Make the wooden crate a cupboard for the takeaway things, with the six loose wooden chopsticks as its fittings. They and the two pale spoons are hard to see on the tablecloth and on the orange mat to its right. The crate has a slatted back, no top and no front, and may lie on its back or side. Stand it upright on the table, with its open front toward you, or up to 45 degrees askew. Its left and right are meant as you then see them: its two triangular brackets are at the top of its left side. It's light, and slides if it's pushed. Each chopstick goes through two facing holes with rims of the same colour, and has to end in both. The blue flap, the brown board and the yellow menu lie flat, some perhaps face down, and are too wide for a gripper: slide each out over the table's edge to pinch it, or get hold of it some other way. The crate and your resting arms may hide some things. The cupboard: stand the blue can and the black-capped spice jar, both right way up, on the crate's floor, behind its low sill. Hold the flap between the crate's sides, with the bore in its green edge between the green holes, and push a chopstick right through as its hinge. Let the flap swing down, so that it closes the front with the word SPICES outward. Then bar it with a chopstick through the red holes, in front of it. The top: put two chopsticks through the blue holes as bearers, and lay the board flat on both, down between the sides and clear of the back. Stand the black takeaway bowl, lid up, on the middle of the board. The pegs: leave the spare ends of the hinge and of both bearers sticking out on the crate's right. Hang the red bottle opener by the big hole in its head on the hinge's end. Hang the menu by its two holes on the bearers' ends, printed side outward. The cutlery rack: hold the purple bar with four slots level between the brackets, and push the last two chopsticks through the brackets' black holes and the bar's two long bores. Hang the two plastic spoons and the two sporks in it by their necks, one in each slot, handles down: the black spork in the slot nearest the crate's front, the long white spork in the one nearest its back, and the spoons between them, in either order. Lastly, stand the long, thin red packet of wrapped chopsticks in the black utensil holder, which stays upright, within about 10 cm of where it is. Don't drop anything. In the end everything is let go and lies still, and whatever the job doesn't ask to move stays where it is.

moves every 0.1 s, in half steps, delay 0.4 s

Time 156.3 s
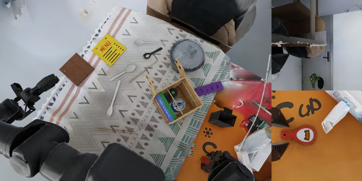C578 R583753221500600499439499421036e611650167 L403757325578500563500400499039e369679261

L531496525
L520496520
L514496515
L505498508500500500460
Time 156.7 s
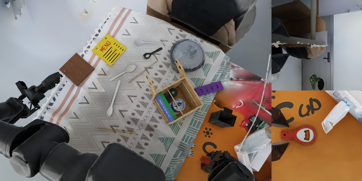C578 R583753221500600499439499421036e611650167 L409757328578500563500400500039e369678262

L502498503500500500460
L498500501500500500470
L498500501500500500489
L498500501500500500492
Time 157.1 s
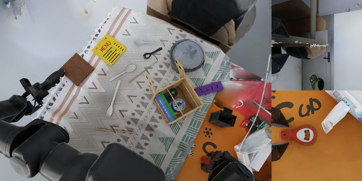C578 R583753221500600499439499421036e611650167 L413757331578500563500400500030e369678263

L498500501500500500492
L497500499500500500492
L499480498
L499462498
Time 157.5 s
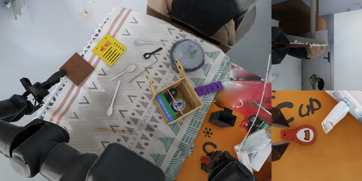C578 R583753221500600499439499421036e611650167 L413757331578500563500400500009e369677264

L518440488
L538430473e527402609
L555438460496504500492e580416660
L557448451494504502492
L557472451491506501492e554464572
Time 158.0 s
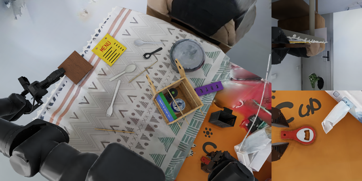C578 R583753221500600499439499421036e611650167 L413749332577499564500400498009e371670272

L531480468493502500492
L508488490
L503494498
hold
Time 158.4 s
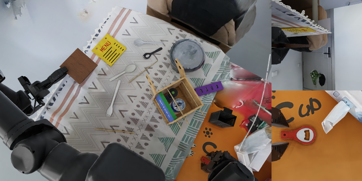C578 R583753221500600499439499421036e611650167 L424737325578499563500400499009e379656290

hold
hold
L506488494500504500492
L512478490501506502492
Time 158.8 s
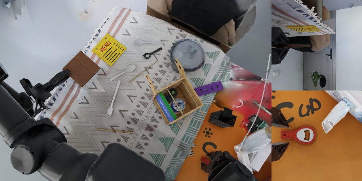C578 R583753221500600499439499421036e611650167 L425736324578500563500400500009e382654294

L529454474502512503492e519456519
L542432461500518504492e527436523
L563420454499522503492
L581418452498526501492
L603436453496518493492e516448502
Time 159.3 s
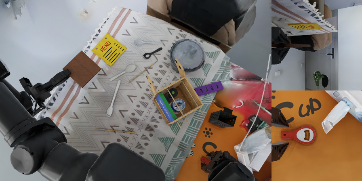C578 R583753221500600499439499421036e611650167 L428731321581500559501400499009e386649297

L616456458497510488492e477478479
L620462460499498484492
L624464460502494484492
L625466454501492483492e429590446
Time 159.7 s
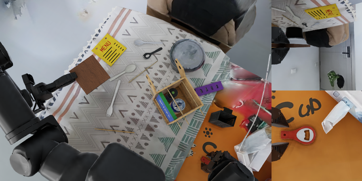C578 R583753221500600499439499421036e611650167 L444717312589502545502400500009e391639301

L624468453500490481492e406630403
L619466459500488481492
L614468462501488483492
L616474465501486487492e490698271
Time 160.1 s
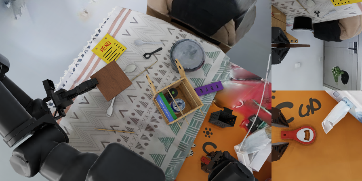C578 R583753221500600499439499421036e611650167 L469711303588494546493400499009e382648290

L625472462502486484492e558694314
L621478462500496486492
L612492463
L594514472501518516492
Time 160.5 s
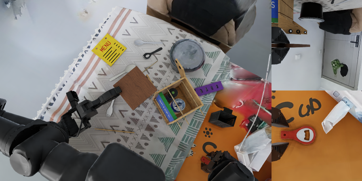C578 R583753221500600499439499421036e611650167 L494705294584485552484401497009e371679260

L581536478499534532492
L559538495502530529492e504500554
L548532505504522521492e513508539
L535532513502510511492
